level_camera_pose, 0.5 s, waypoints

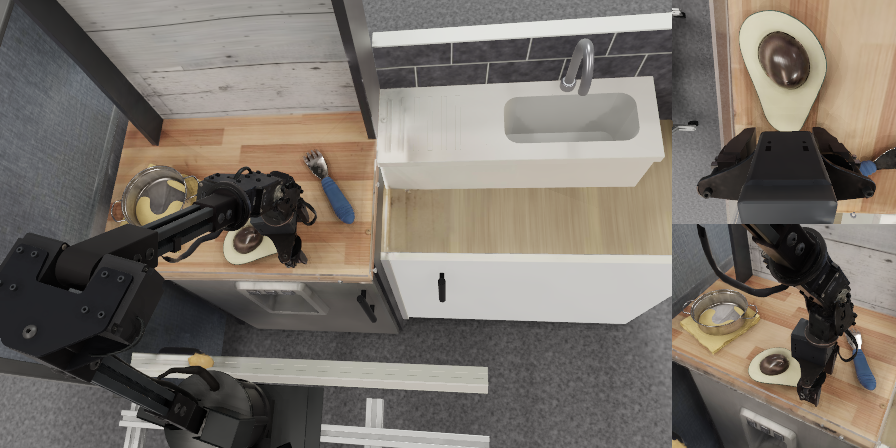R -177 680 244, 0 100 0, 3 0 100, 51. Camera 700, -17 92 35, 98 18 0
R456670311500600500503500600051

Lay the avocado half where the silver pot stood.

R451671311500600500502500600051
